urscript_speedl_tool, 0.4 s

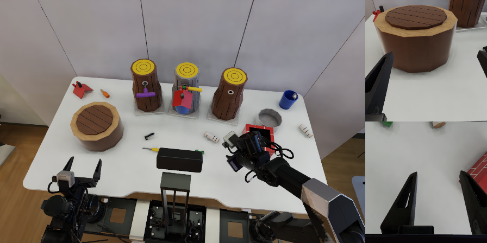R 211 759 365, -20 78 60, 77 -24 58, 49. L -323 742 314, 8 1 100, 100 -1 -8, 96. Camera 865, 2 83 55, 100 -3 0

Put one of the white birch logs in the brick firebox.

speedl(in_tool([0.122, 0.020, 0.196, 0.64, -0.65, -0.42]), a=5) # right
rq_move(127) # right
speedl(in_tool([0.000, 0.000, 0.000, 0.00, 0.00, 0.00]), a=5) # left
rq_move(0) # left
